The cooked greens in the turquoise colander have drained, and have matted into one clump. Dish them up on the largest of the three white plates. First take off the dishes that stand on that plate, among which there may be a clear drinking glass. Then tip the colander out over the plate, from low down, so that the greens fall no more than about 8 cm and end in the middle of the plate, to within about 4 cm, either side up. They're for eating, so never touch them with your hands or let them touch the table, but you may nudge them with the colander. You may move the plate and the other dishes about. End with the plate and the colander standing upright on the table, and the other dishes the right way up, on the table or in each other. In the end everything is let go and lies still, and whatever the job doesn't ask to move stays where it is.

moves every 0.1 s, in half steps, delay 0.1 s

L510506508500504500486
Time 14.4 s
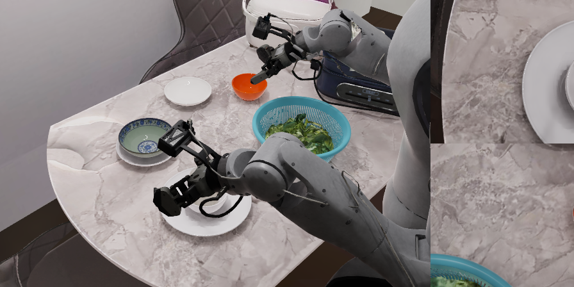C541 R525672523421559518522500597121e643666489 L477666411429558541550501586121e589662357

L520514513499510498485
L548532530497522495490
L567544545497532495500
L585558557496538493500
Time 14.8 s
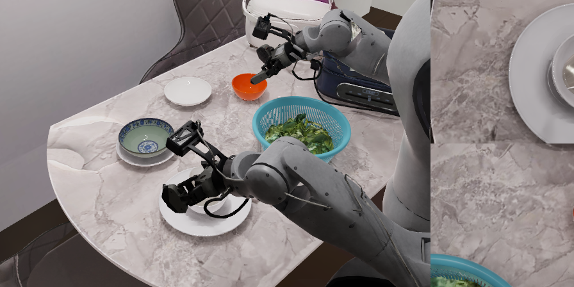C541 R525672523421559518522500597121e643666489 L483670416435559547560501580107e592662355

L590566561493540493500
L571564558495534492500
L550556551496526493500
L522538534498514497500
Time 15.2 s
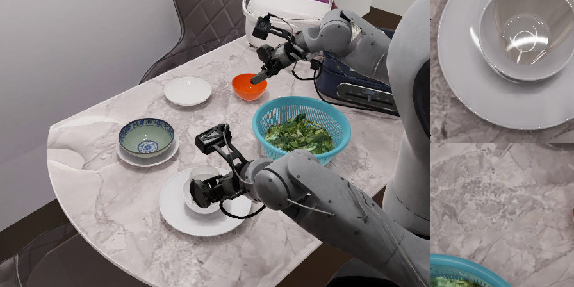C541 R525672523421559518522500597121e643666489 L500683429453564561579501561107e595660350

L504524521499506498500
L497512509
L499504506
hold
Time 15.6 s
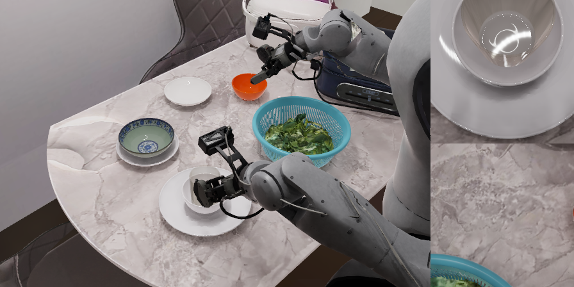C541 R525672523421559518522500597121e643666489 L500686431455565561581501559107e594661350

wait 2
L499506506
L497510509
L489520519
L483530528
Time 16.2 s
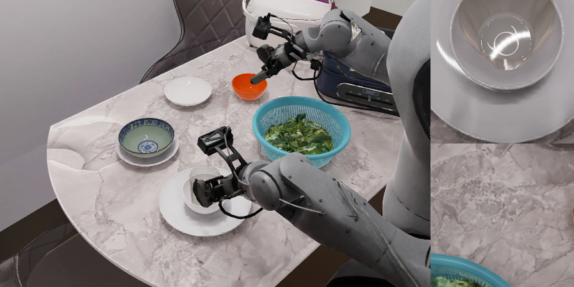C541 R525672523421559518522500597121e643666489 L499688433454564561581501559107e593661352

L480536535
L478536536
L478534536
L477532534
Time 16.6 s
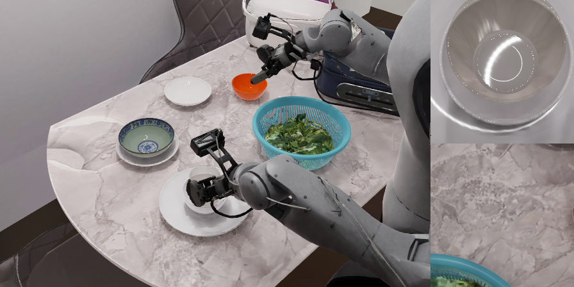C541 R525672523421559518522500597121e643666489 L494696440454564561581501559107e589662356

L483524525
L488514515
L494506506500500500460
L499502503500500500460
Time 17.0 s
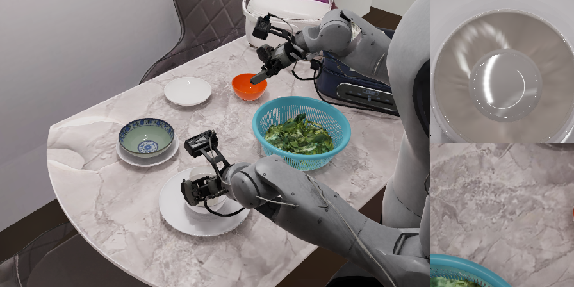C541 R525672523421559518522500597121e643666489 L492699443455565561581501559096e586662359

L501500502500500500463
L500500500500500500481
L500500500500500500481
L500500500500500500481
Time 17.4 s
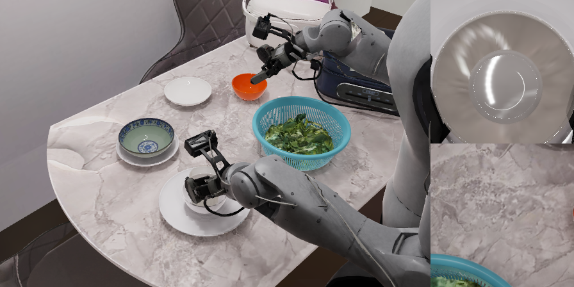C541 R525672523421559518522500597121e643666489 L492699444455565562581501559079e586662359

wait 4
L500494500
L500490500
L498470501
L497450502
L495432503
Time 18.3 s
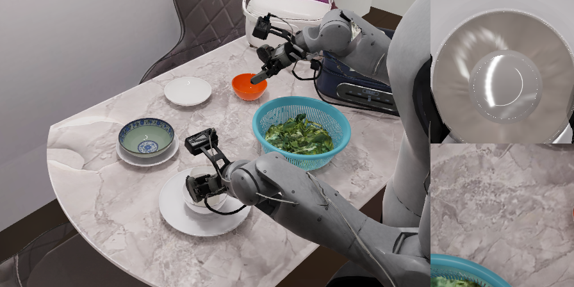C541 R525672523421559518522500597121e643666489 L492696443455566561581501559079e585662359

L497426502
L497440502
L495458503
L498480501
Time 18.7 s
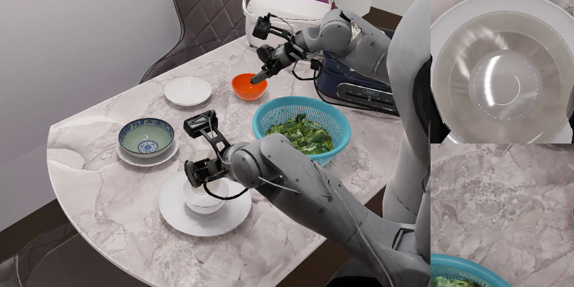C541 R525672523421559518522500597121e643666489 L492685443455565561581501559079e584663361

L498488501
L498494501
L498496501
L498496501
L498496501
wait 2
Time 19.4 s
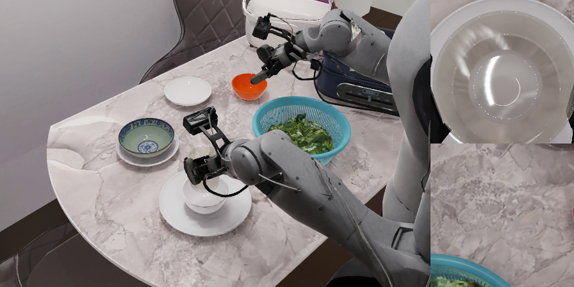C541 R525672523421559518522500597121e643666489 L492683444455565561581501559079e583663361

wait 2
L494490494500498500490
L486482490500496500490
L464462478501492502490
L448450467501488502490
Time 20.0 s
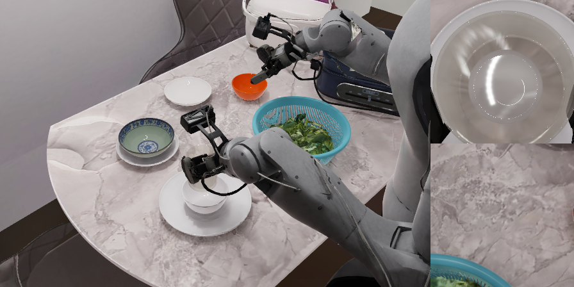C541 R525672523421559518522500597121e643666489 L489680441454565560579500561079e581662362

L422450453501482502490
L409460445500480500490
L405490438498480501490
L407512439498480501490
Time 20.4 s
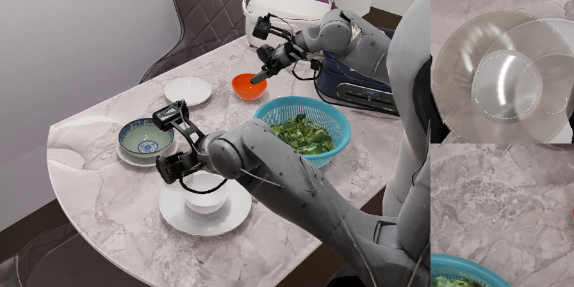C541 R525672523421559518522500597121e643666489 L475672433447564555572500569079e574662364

L422550446499482498490
L431570452500484500490
L449596462497488499490
L460604469497490499490
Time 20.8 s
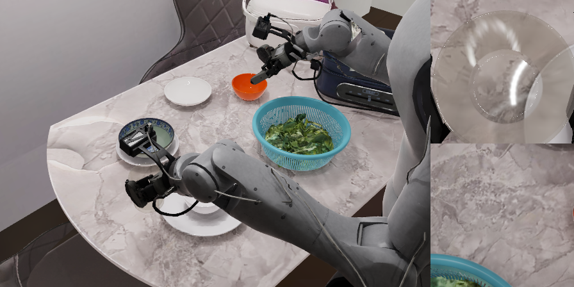C541 R525672523421559518522500597121e643666489 L458684422439563548562500578079e569660363

L476598478498494497490
L485586484
L492560491
L499544496
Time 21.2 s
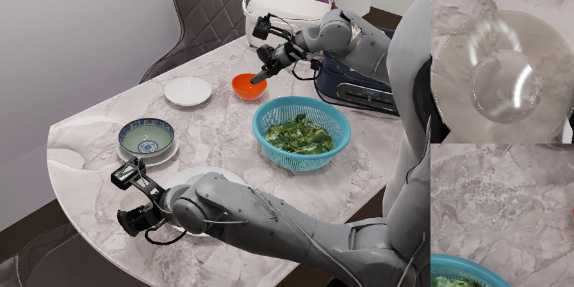C541 R525672523421559518522500597121e643666489 L454701420439564546560499580079e568660363

L501524497
L501516497
L501508497
L501504497
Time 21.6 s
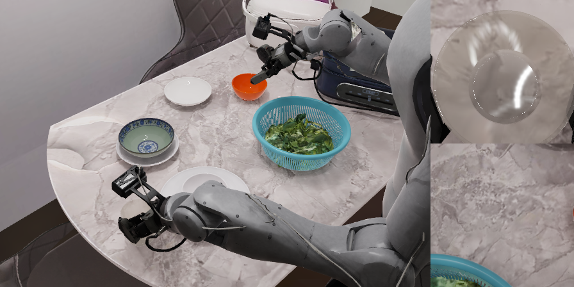C541 R525672523421559518522500597121e643666489 L455704420439564546560499580079e568660363

hold
hold
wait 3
L500502500498498501529
L500502500498498501529
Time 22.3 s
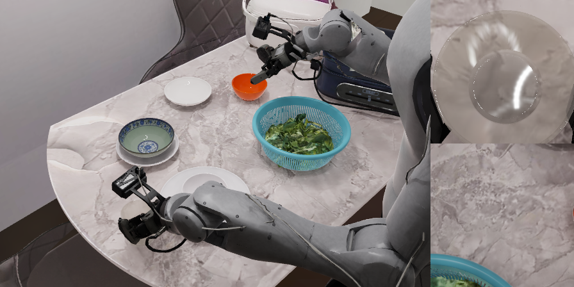C541 R525672523421559518522500597121e643666489 L454704419439564546560500580081e568660363

L501502502500500500523
L501502502502500499506
hold
hold
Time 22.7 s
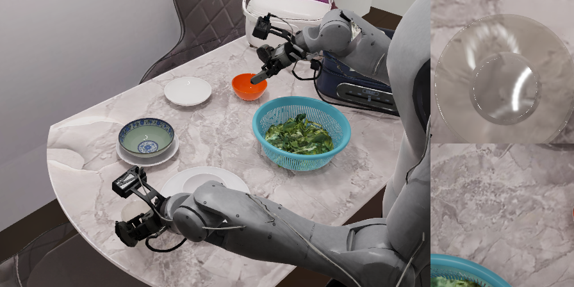C541 R525672523421559518522500597121e643666489 L454704419438564546560500580105e568660362

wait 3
L504496495
L509492492
L522476483
L534464475
